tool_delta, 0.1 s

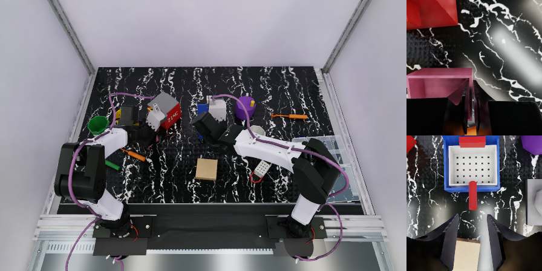R 32 828 495, -4 64 77, 100 0 6, 34. L -213 917 517, 43 78 45, 70 2 -71, 3. Camera 952, -1 86 51, 100 1 0

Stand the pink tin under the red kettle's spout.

R500500500500500500501 L486505508499498499497
